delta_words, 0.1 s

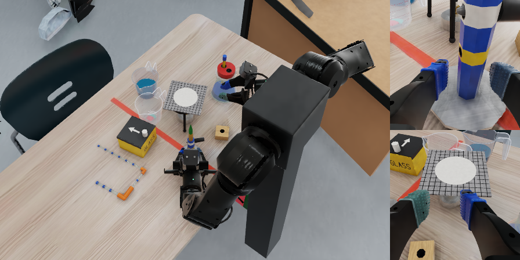R 95 1036 849, -93 34 16, 17 0 99, 31. L -6 1170 711, 0 20 98, 100 0 0, 41. Camera 1206, 1 83 56, 100 -1 0

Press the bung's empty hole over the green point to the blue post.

R right 13 down 4 away 25 cw 1 open 1 L left 5 up 10 near 16 cw 2 tipleft 2 open 1
